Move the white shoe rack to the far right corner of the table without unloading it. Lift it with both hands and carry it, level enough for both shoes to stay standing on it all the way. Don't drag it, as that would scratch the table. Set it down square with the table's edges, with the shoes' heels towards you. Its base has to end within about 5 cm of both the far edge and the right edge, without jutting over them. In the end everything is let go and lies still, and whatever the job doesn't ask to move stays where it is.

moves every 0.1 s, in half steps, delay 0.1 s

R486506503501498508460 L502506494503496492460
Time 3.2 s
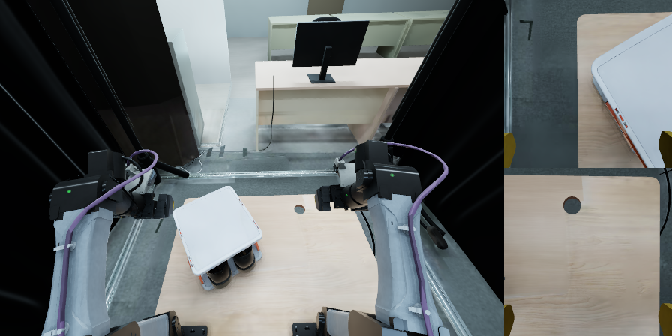C546 R561630335500590543600499504093 L424626330495588547600503504093

R472512506499498516460 L505514490507492485460
R453522512500494530462 L512522481514488473462
R431526516501492542482 L516516477523482464482
R417528521502492550491 L518510478531478459491
R409522521504492554500 L523506484535478457500
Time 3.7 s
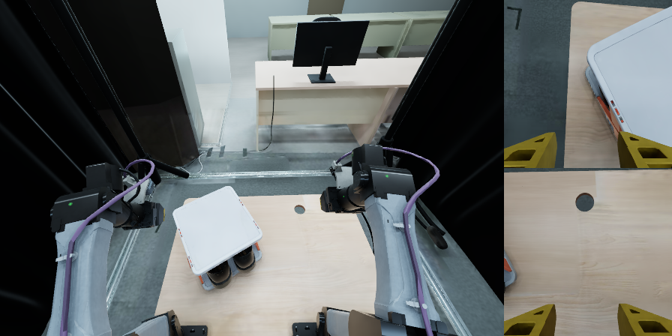C546 R555636336487591540599511506037 L425633325503588548598489513037

R408518524507492556500 L523510488534480455500
R408514524507492556500 L523510490534480455500
R405510522509492555500 L525508492534480455500
R405504522511492557500 L525506492534482455500
R405502520511492557500 L525504490536482455500
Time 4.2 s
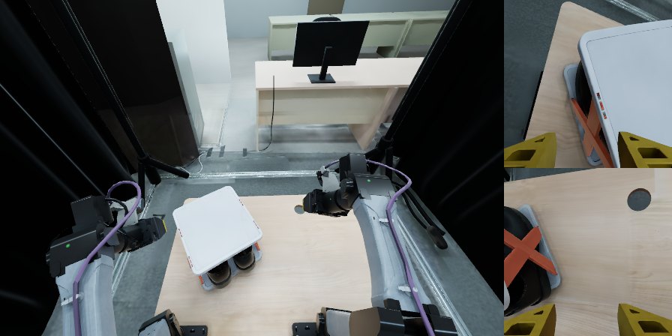C546 R540645340461584537592539508037 L428640319515578561589462527037

R407498520511492557500 L523504490536482455500
R407494522511490559500 L525504488534484455500
R407492522511490559500 L525502490534484455500
R407490522511490559500 L525504488534486455500
R407490520511490559500 L525506486534486455500
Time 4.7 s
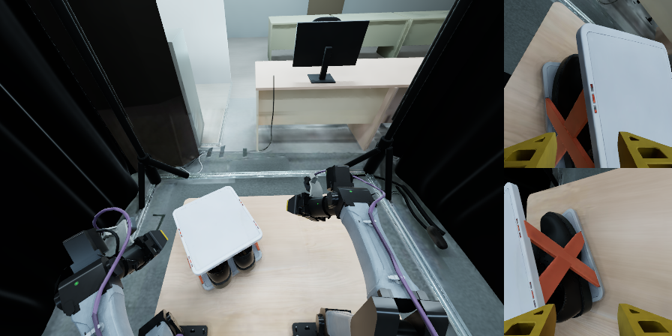C546 R525651343437569536576564510037 L430646315521562575570436533037

R409488519511490559500 L525506484534486455500
R415484519513490557500 L525504486535488457500
R435474517512490545500 L523494492529494467500
R443470517513490541500 L524490494526498472500
R449472516511490537500 L522490494524498476500
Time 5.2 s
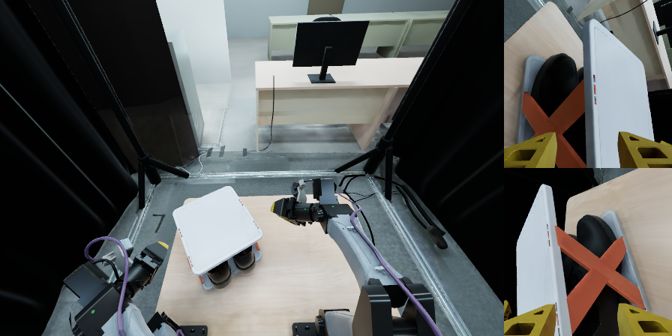C546 R512654346421549537557581514037 L431650311523546586549419531037

R449486508507490536500 L519496490522496476500
R454490506503490532500 L521498490518498478500
R464486505504490526500 L521494492516502481500
R468482505504490522500 L525496492515504483500
R470486500504490520500 L525498492513504485500
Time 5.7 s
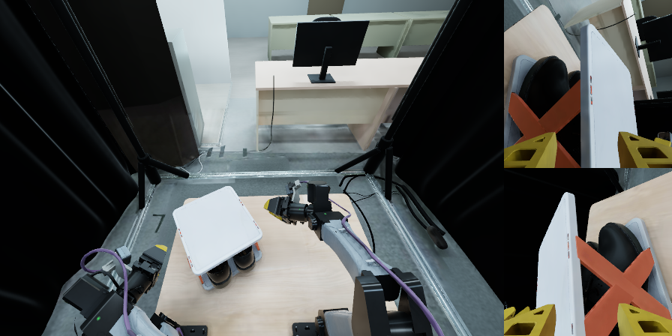C546 R506654348415537537545588516037 L431650310521538590539412527037

R470492496504490520500 L525500490513502485500
R469496494502490520500 L525500490513502485500
R470494496501490518500 L523498490513500485500
R476488496503490516500 L526496494513504487500
R482486495503490512500 L524494496511504489500
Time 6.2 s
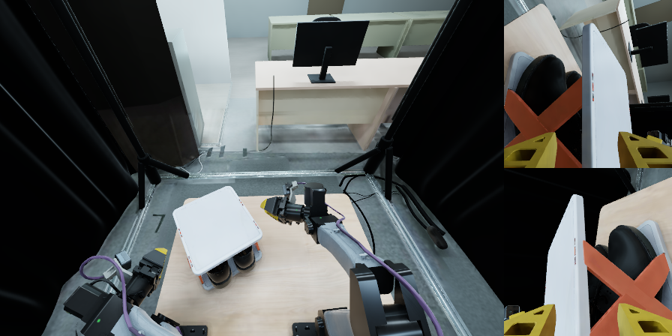C546 R503655349412531536538591516037 L431652309520534592535410526037

R485488491503492510500 L522492498509506491500
R485492491501492508500 L520492498509504491500
R487494489500490506500 L518492499509504493500
R487496489500490506500 L518492499507504491500
R487496489498490506500 L518490499507504493500
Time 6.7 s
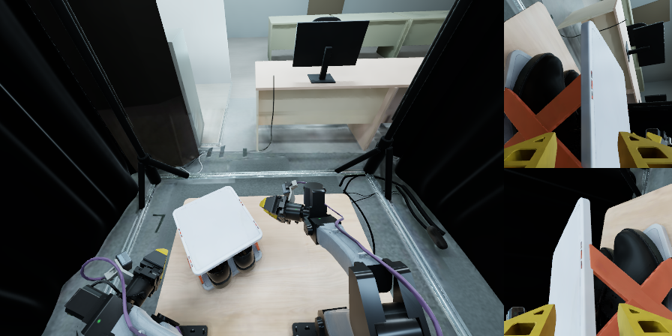C546 R502654350412529537537591517037 L432652309521533592534409525037

R487496489498492504500 L516490499507504493500
R487496489498492504500 L516490499507504493500
R487496489500492504500 L516490499507504493500
R489496489500492504500 L516490499507504491500
R489496489498492504500 L516490499507504491500
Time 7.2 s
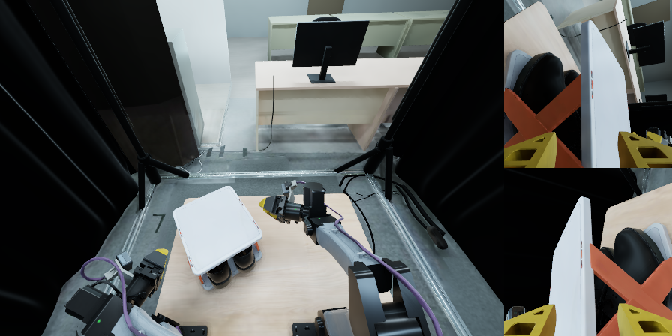C546 R502654350411529537537591517037 L433652309522533592534409524037

R489496489498492504500 L514492499507502493500
R489496491500492504500 L512492499505502494500
R489496491498492504500 L510494499505502494500
R489496489498492504500 L510494499505500494500
R489496489498492504500 L510494499505500494500
R489496489498492504500 L510494499505500494500
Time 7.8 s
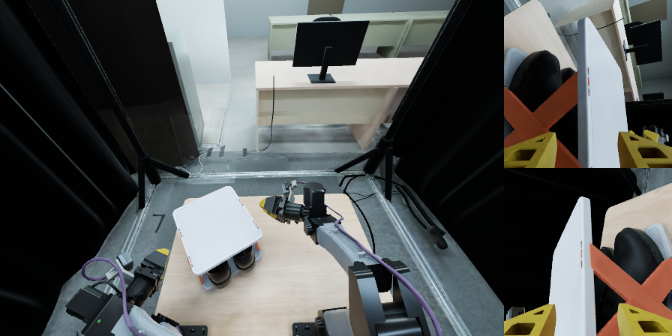C546 R502654350411529537537591517037 L433652309523532592534409523037

R489496489498492504500 L508494499505502494500
R489496489500492504500 L508496499505502494500
R489496491500492504500 L508496499505502494500
R491496493500494504500 L508496499503502492500
R494498495 L508496499503500492500
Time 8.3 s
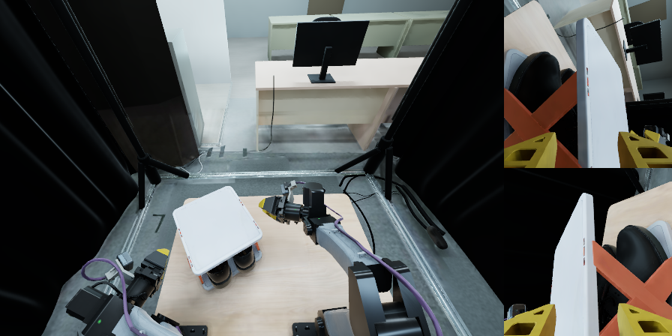C546 R501654349411528535536592518037 L433651309522532592535409523037

R496498496 L508496499503500492500
R496498496 L508496499503500492500
R477508494 L526508518501510490500
R463516493 L539520531499516488500
R463518493 L533518531497514492500
R468518503 L505508536498502494500
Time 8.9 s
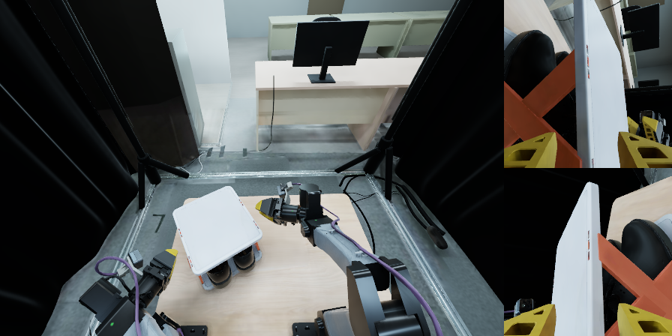C546 R496655346409527530533592519037 L443655310537531587534408519037

R473512510502508500500 L487506539496494494500
R473512510504508500500 L495510539496498498500
R479510510502508500500 L497502532500498502500
R485508511502508500500 L490498529502496504500
R487506513504508500500 L488500527502494504500
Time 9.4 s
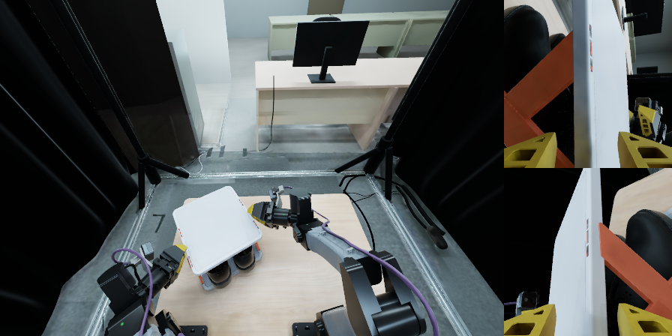C546 R491658345409527530533592518037 L444657314542533585530407522037

R485508509504506500500 L492502525500496504500
R485510509502506500500 L496504524500498504500
R489508509502506500500 L494500521
R491506511502508500500 L494502521502498504500
R491506509502508500500 L494500521
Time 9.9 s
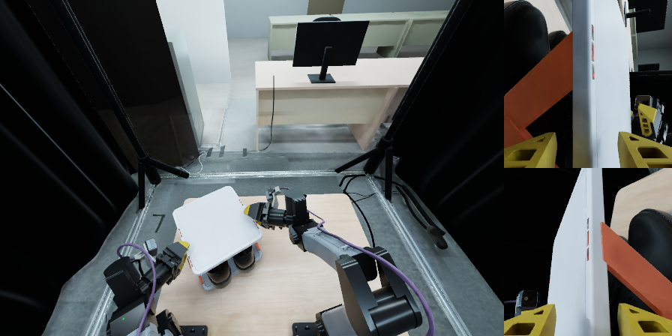C546 R488659346409527531533592519037 L446658317544535583530407523037

R493504509502506500500 L493500517504498504500
R497504508502506498500 L491498515504496504500
R499504508502504498463 L489496513504494506463
R500504506502504500463 L489496511504496506463
R498498504504502502483 L491498509504496506482
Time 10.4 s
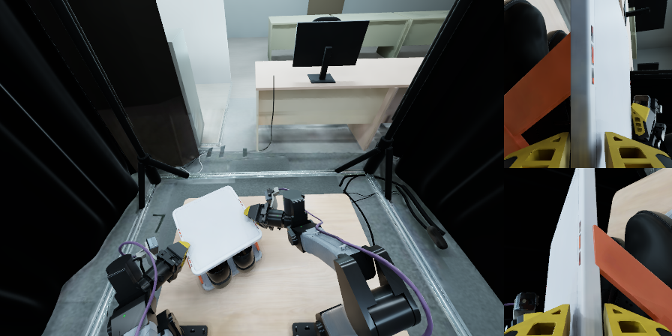C546 R487660346409528532534593516018 L446659318544535583529407523019

R498494504506502500483 L491498509504496506482
R498494504506502500483 L491498509504496506482
R498494504 L491496509504496506490
R498494504 L491496509504496506490
R498494504 L491496509504496506490
R498494504 L491496509504496506490
R498494504 L491496509504496506490
R498494504 L491496509504496506490
R498494504 L491496509504496506490
R498494504 L493496507504498506490
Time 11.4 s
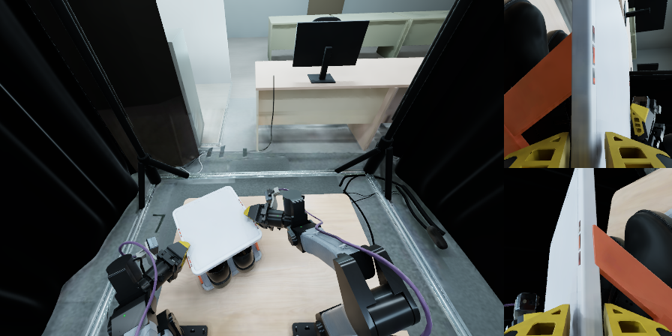C546 R487660346410528532534593516018 L446659318545534583529407523019

R496494502 L493496507504498506490
R498494502 L493496507505498508490
R495474506512500503490 L491478511511498509490
R493454509519500507490 L487460515517496513490
R491426513525500508490 L485434517523496514490
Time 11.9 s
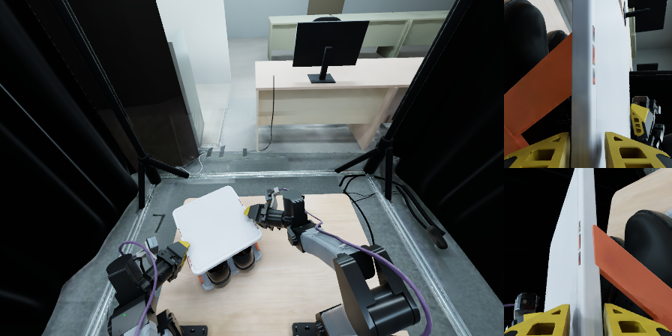C546 R487660346410528533534593516018 L446659318545534583528407523019

R489400515529498512490 L486408519530496518490
R493378515529498512490 L490386519530498518490
R497358514531500510490 L493366519530498518490
R521342514535502509490 L512356521532502519490
R521358510535502509490 L513376517534504519490
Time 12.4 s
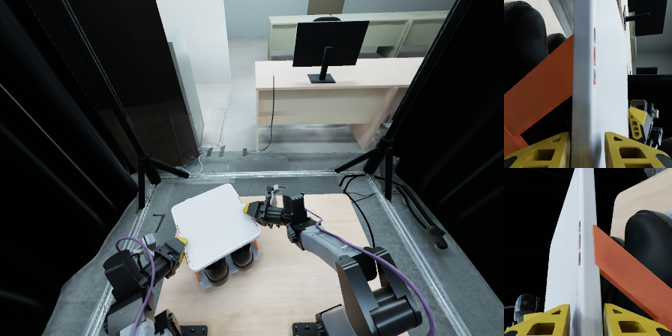C546 R487654348410527534534593515018 L445652320543534584528407524019

R537364509535502507490 L530384518532506517490
R555380512535504505490 L548400522531508515490
R577380514537506505490 L567402529533510513490
R573376512541506505490 L563402529537510513490
R573382514543506505490 L563408531537510513490
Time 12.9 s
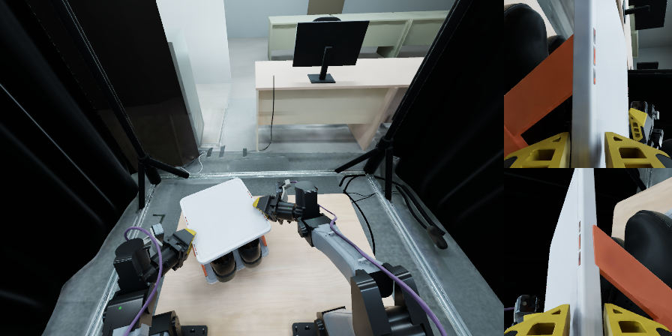C546 R499649348412528538535593511018 L455647323546536581529408524019

R580388516540506503490 L567416533537512511490
R588394515538506501490 L575424534535512509490
R559394511538504501490 L552424526535510509490
R561396509538504499490 L554426526535510509490
R571398512536506499490 L560430527533512507490
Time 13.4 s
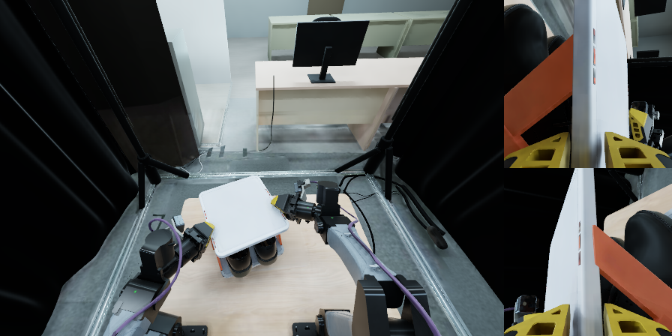C546 R512649350414529543535593508018 L467647327551536578531408523019

R587400511536506499490 L579432532531514508490
R595404510534508497490 L585432535529516506490
R595408510532506497490 L585436533529516506490
R591412511530506498490 L585440531526514504490
R591420511530504498490 L585450529523514506490
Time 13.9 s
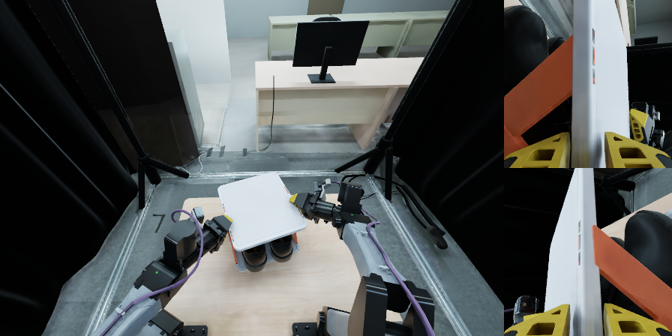C546 R530647351419528551536593507018 L484645333558534574532407518019

R591428511528504498490 L587456529521514506490
R589432509526504498490 L585458527519514507490
R591430507526504498490 L586458527521514506490
R593428506528504498490 L588456527521516506490
R591428505528504498490 L588454527523516508490
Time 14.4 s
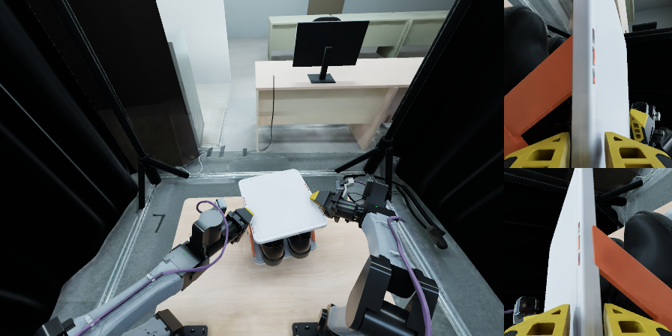C546 R548646354423529557537593504018 L500645339563534570533407515019

R593430504530504500490 L589454529523516508490
R593432502532504499490 L591454529525518510490
R589432503532506501490 L587456529527518510490
R588434501534506499490 L587458529527518510490
R589432503534506499490 L587458531529520508490
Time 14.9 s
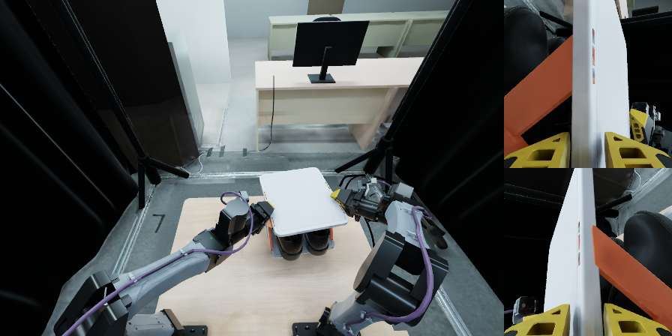C546 R566647355428530563538593500018 L517646344568535565534407514019

R587432503534506499490 L585456533529520508490
R587436503536508499490 L587460533529520508490
R586440501536510499490 L585464533529520508490
R584440501536510499490 L585466533529520508490
R558434501536506497490 L560460525529518506490
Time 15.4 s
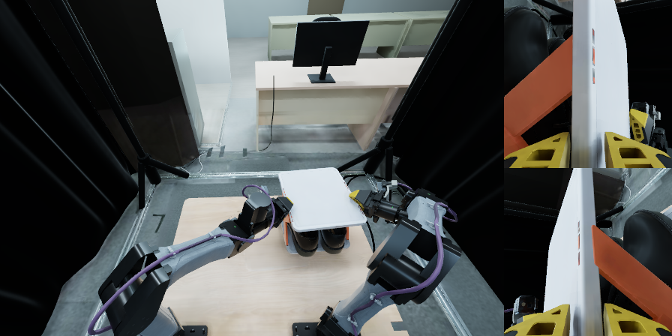C546 R583650357432530567538593497018 L534648350573535559535407511019

R550432500536504497490 L552460522529516506490
R544430500536504497490 L546458520529516506490
R548432502536506497490 L550460522529516506490
R544436500534506497490 L546462520527514506490
R538434501534506497490 L540460517527514506490
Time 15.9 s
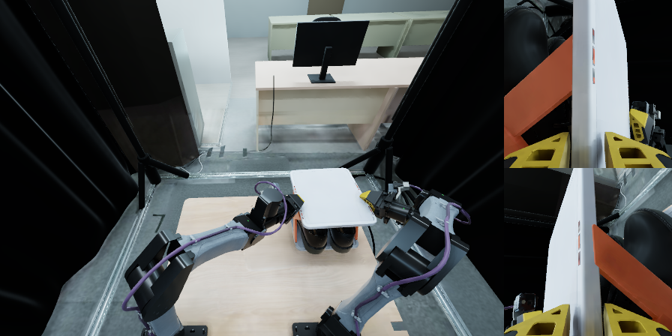C546 R592652357434530569538592496018 L542650353576534556536407509019

R528428502536504495490 L529456514527512506490
R524428502536504495490 L527456512527510506490
R524430502534504495490 L525456512527510506490
R526432502534504495490 L529458514526510504490
R528434502534504495490 L529460514527510506490
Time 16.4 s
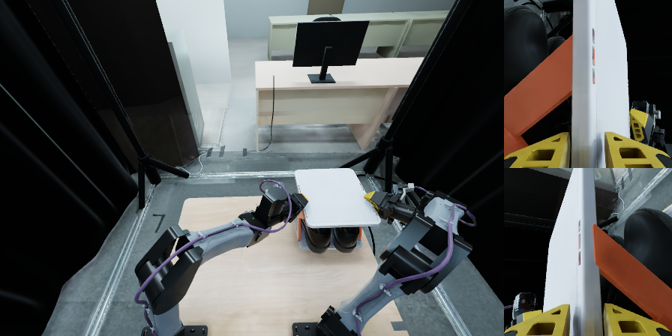C546 R595652358436530570538592496018 L545651354577534555536407508019

R528434502534504495490 L531460512526510504490
R522430500534504495490 L525458510526510504490
R518428501534504495490 L519456508526510504490
R514426501534504495490 L515454509526510504490
R512426501534502495490 L515454509526508504490
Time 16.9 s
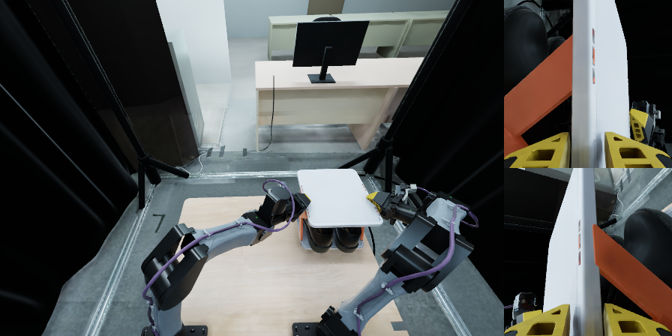C546 R597653358436530571538592495018 L547652355577534554536407508019

R512426499534502495490 L515454509526508504490
R512426499534502495490 L515454509526508504490
R512426501534504495490 L515454509526508504490
R512428501534504495490 L515454509526508504490
R512428499534504495490 L515454509526508504490
R510426499532502497490 L515454507526508504490
R510426499532502497490 L515454509526508504490
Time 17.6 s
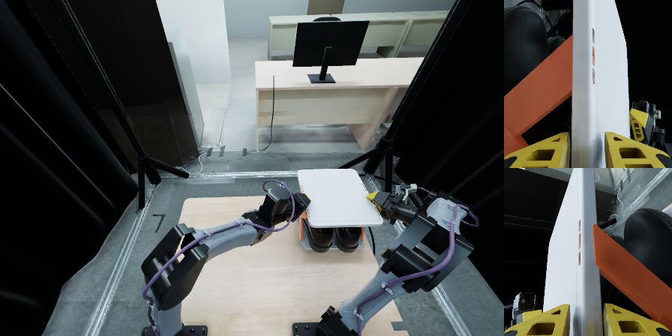C546 R598653358436530571538592496018 L547652355577534554536407507019

R510428499532502497490 L513456507526508504490
R510430499532502495490 L511458507524508504490
R510432499532502495490 L510460505524508504490
R510432499532502495490 L508460505524508504490
R510432499532502495490 L508460505524508504490
R510432499532502495490 L508460505524508504490
R510432499532502495490 L508460505524506504490
R510432499532502495490 L508460505524506504490
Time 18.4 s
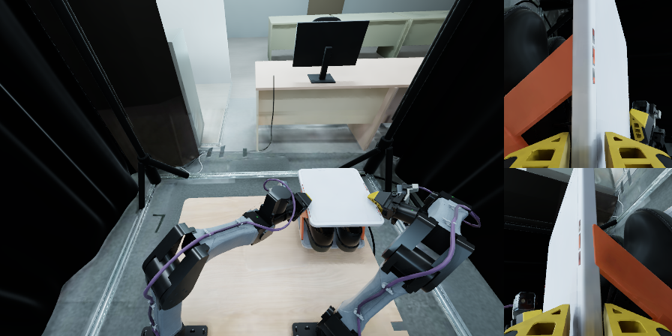C546 R598652358436529572539592497018 L548651355578533554536407506019

R506438502530502498490 L508464505522506504490
R502448502528502498490 L506472503521506506490
R500458502524502498490 L502480504517506507490
R500460502522502498490 L502482502515504507490
R498462502522502500490 L502482502515504507490
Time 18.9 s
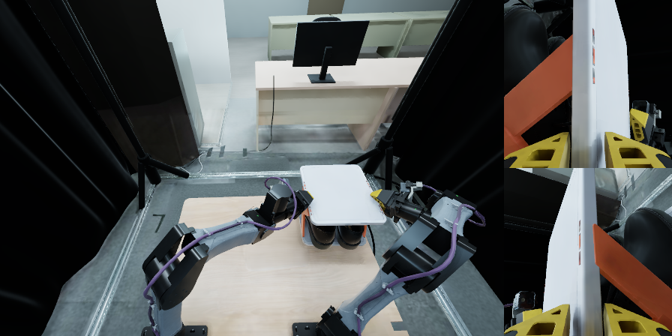C546 R599649358437527573539592500018 L549648355578531554535406502019

R498462502520502500490 L502482502515504507490
R498462502520502500490 L502482504515504507490
R500476498518500501490 L504498496513504507490
R502490496514498499490 L507514489508502505490
R504510496512496499490 L507532487506500505490
R504528498512496499490 L505552486504498506490
R502542500508496499490 L501564488500498506490
R500542500506498500490 L499564490498498506490
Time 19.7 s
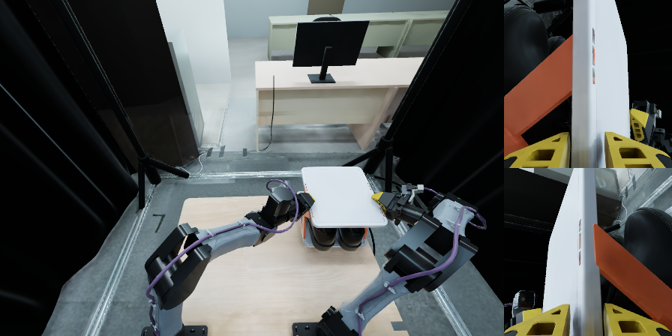C546 R600653357436526572539592502018 L550652354578531555536407501019

R496532498 L497552490498500506490
R496532496502498500490 L497550488495500506490
R498530496500498500490 L497550486493500507490
R498532496498498500490 L497550486491500507490
R496528496 L495546486493500507490
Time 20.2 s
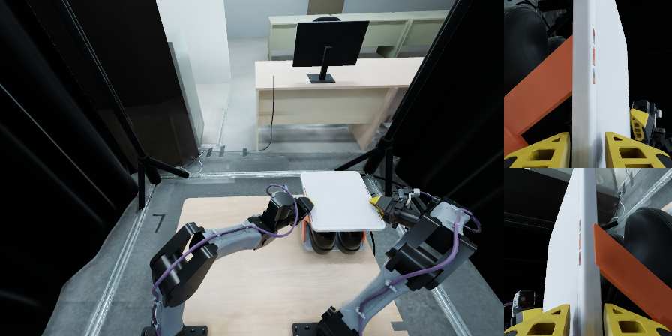C546 R601658357436528571539592499018 L550657353578532554536407504019

R496526496500498502490 L495544486493500509490
R496526496498498502490 L495544486493500509490
R496530496 L495546486491500509490
R496530496496498502490 L495548484491500509490
R496530496 L495546484491500509490
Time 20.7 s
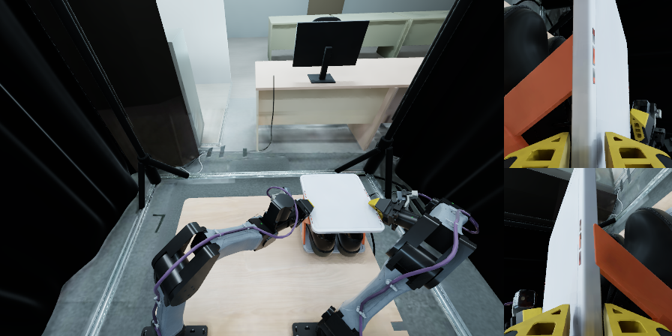C546 R601660356435529571539592498018 L551658353577534554536407506019

R496530496 L495546484491500509490
R496530496 L495546486491500509490
R496530496 L495546486491500509490
R496530496 L495546484491500509490
R496528496 L495546484491500509490
R496528494 L495546486491500509490
R494528495494498502490 L495546486491500509490
R494528495494498502490 L495546484491500509490
R494528495492498503490 L495546484491500509490
R494528495492498503490 L495546486491500509490
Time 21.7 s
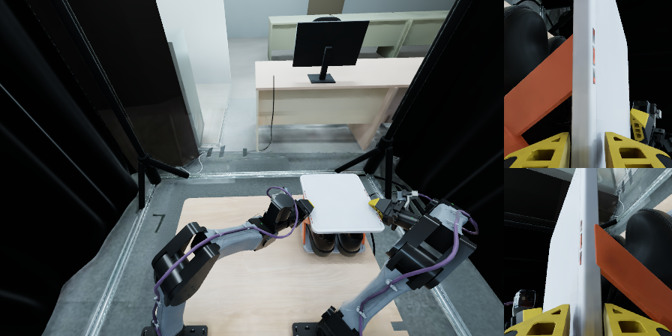C546 R601660356435527571538592500018 L551658353577534554536407506019

R494528495492498503490 L495546486491500509490
R494528495492498503490 L495546484491500509490
R494528495492498503490 L495544484491500509490
R494528495492498503490 L495546484491500509490
R494526495492498503490 L495546486491500509490
R496526494490498501490 L495546486491500509490
R498510494491502511522 L487546493486494505521
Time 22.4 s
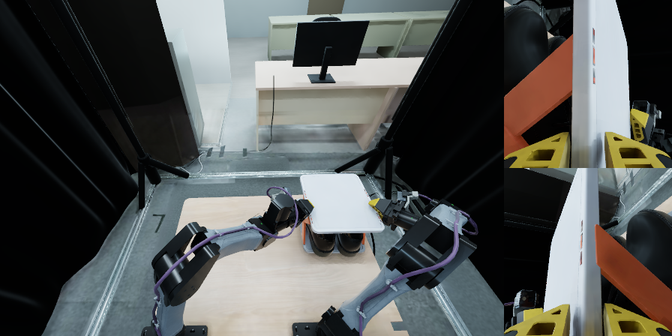C546 R601660356435526572538593500018 L551658353577534554536407506019

R502496494492508519522 L480546502482490501521
R502496494490508519518 L480546502482490499518
R495494492486506523500 L482544499482490499500
R507486487488512525500 L471540494482492499500
R519480482490518525500 L459534489482492499500
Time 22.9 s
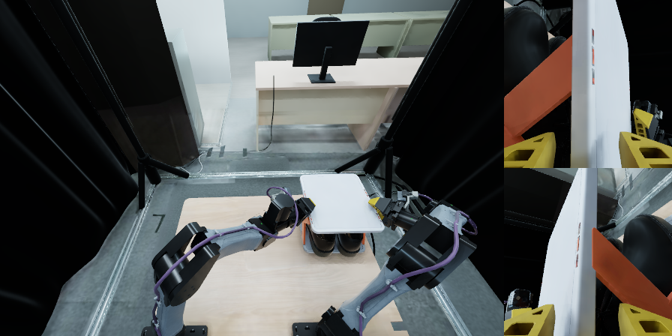C546 R601661357436527572541591503038 L550659353577534554537407506038

R540466473494528527500 L440520483482492499500
R555448465498536526500 L428494474484494499500
R569416462506542524500 L409464471484494497500
R579394459512546521500 L401444470484494497500
R554408474510534521500 L426462474484496497500
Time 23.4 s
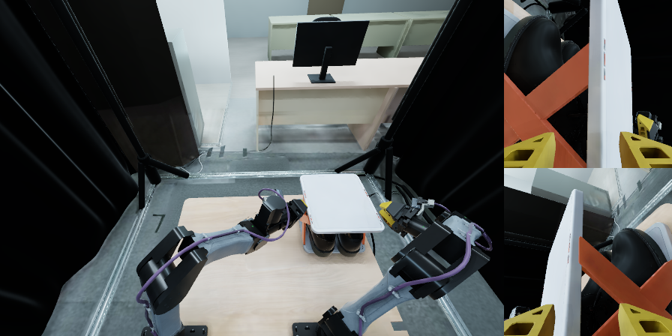C546 R613657351451522584540592499038 L540654351575534556537407508039

R529434488504520524500 L454494476484498499500
R508460501500508526500 L476534480480500504500
R496478502496504528500 L480558482477500508500
R492480499494502529500 L483552483478500506500
R490482497494502527500 L483548483480500506500
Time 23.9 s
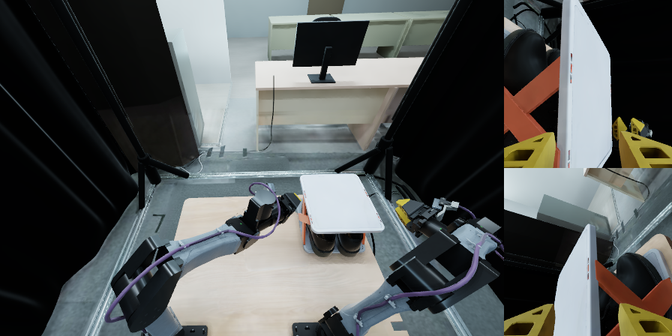C546 R619650350458519589541591500038 L536647350576532557534406507039

R488482497494502527500 L483546485480500506500
R490482497494502527500 L483546485480500504500
R490482497494502527500 L483544485480500504500
R488482497494502527500 L483544485480500504500
R490482497494502527500 L483542487480498504500
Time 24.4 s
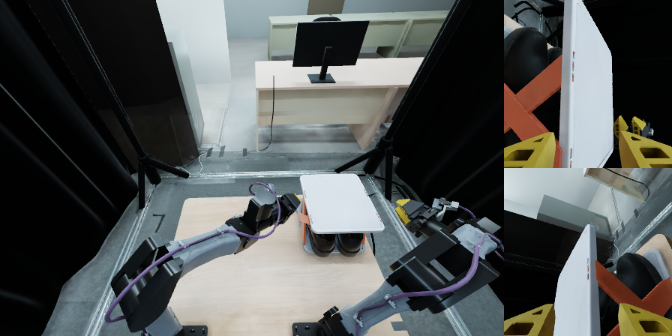C546 R619650350458519589541591500038 L536647350576532556535407507039

R488482497494502527500 L481542488480498504500
R488482497494502527500 L481542488480498504500
R488482497494502527500 L483542487480498504500
R488482497494502525500 L483542487480498504500
R488482497496502524500 L483542487482498503500
R488482497496502524500 L483540487482498503500
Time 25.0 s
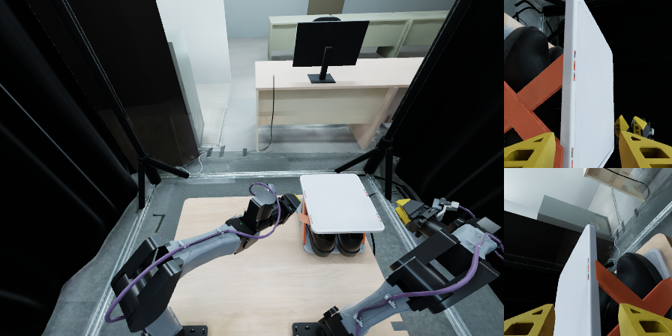C546 R619650350458519589540592499038 L536648349576533556535407507039

R488482497496502524500 L483540487482498503500
R488478497496502524500 L483540487482498503500
R488478495494502525500 L483540487482498503500
R486478495494500525500 L483540487482498503500
R486478495494500525500 L485534489482498501500
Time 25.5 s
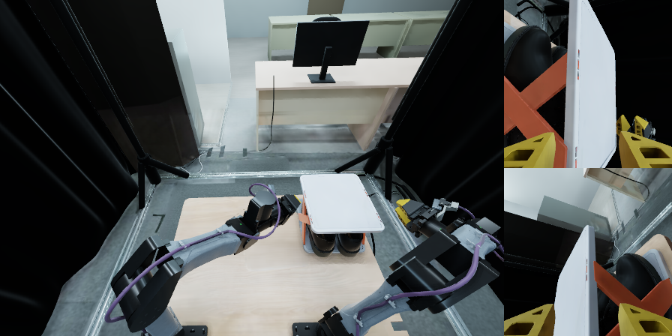C546 R619651350459519589540592499038 L535651349575536555537408509039

R488478497496500524500 L487518493488498499500
R490478497496502524500 L492502499492498497500
R490478497496502524500 L494496498496498496500
R490478497496502524500 L496494500
R490478497494502525500 L496492500
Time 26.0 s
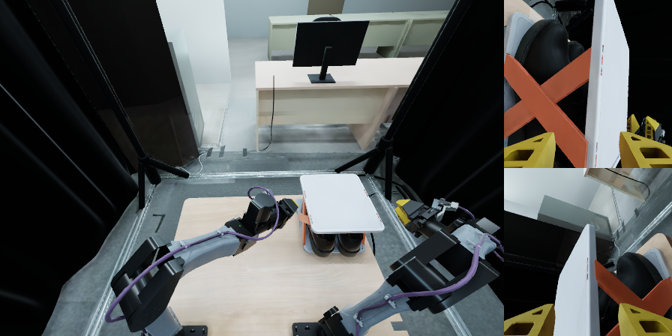C546 R619651350458519589540592500038 L534654348575539554538408513039

R490478497494502525500 L496492498
R490478497494502525500 L496492498
R490478497494502525500 L496492500
R490478497494502525500 L496492500
R490480497496502522500 L496492500
R490480497496502520500 L496492500
R490480497496502520500 L496492498
R490480497496500520500 L496492498
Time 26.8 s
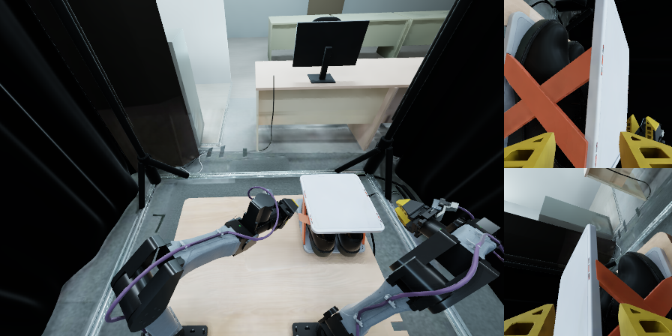C546 R619650350458518589538593499038 L534654348575539554538408514039

R490480497496500520500 L498492498
R492480497497502518500 L498492498
R492482499497502518500 L498492498
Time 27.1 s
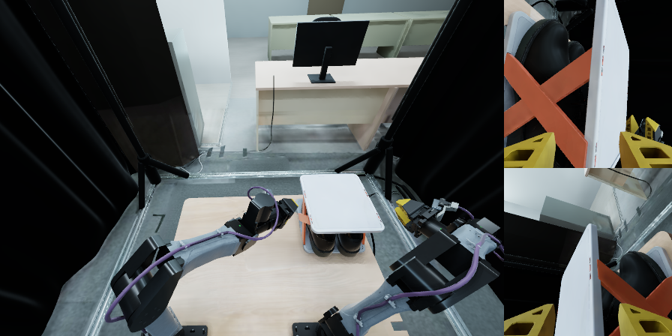C546 R619650350458518589537593499038 L534654348575539554537408515039

done
